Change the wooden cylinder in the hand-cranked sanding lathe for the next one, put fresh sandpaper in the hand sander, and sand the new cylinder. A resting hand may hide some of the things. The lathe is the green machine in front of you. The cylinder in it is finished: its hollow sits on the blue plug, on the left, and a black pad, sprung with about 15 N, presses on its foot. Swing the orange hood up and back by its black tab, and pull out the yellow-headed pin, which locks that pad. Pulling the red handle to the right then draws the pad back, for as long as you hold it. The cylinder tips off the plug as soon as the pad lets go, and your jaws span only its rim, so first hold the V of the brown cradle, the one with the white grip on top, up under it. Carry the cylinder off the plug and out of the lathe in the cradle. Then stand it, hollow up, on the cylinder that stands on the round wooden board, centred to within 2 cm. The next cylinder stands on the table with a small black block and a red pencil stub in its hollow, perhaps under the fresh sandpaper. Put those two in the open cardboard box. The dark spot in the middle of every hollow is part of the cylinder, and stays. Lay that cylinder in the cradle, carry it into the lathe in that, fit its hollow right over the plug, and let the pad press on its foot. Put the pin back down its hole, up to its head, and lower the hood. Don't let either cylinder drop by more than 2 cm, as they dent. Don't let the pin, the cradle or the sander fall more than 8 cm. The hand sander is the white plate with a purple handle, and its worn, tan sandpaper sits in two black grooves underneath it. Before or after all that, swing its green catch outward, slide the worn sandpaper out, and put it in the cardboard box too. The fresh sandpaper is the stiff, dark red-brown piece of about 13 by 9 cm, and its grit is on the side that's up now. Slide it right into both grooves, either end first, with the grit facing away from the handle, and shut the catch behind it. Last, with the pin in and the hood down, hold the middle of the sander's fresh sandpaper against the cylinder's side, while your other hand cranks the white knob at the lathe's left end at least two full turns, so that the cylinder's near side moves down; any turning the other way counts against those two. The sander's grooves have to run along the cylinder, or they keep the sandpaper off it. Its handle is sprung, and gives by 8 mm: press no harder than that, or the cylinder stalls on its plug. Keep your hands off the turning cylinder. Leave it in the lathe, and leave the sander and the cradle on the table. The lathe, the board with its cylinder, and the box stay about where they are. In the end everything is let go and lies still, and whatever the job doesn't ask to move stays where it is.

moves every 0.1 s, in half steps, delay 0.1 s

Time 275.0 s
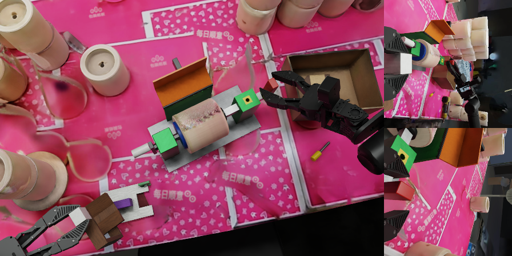C576 R552713336431547555562500579056e638658226 L437678243576531557560500420032e395608152

L429518479500494502490
L431526480500494500490
L444526485
L450536486498496501490
L449546488500494502490
